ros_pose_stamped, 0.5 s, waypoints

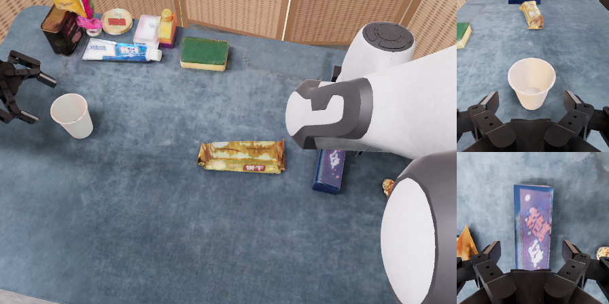R 534 -186 60, 0 0 -100, -6 -100 0, 80. L 511 423 95, -1 -79 -61, -100 1 0, 85. Camera 99 -42 823, 45 8 -89, 18 -98 0
right_pose: {position: {x: 0.5342, y: -0.1857, z: 0.0597}, orientation: {x: 1.000, y: -0.030, z: 0.001, w: 0.002}}
right_gripper: {position: 0.0799}
left_pose: {position: {x: 0.5110, y: 0.4230, z: 0.0954}, orientation: {x: 0.630, y: -0.638, z: 0.309, w: 0.316}}
left_gripper: {position: 0.0850}

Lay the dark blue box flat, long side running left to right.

right_pose: {position: {x: 0.5338, y: -0.1869, z: 0.0367}, orientation: {x: 1.000, y: -0.030, z: 0.001, w: 0.002}}
right_gripper: {position: 0.0800}
left_pose: {position: {x: 0.5103, y: 0.3965, z: 0.0649}, orientation: {x: 0.631, y: -0.636, z: 0.315, w: 0.315}}
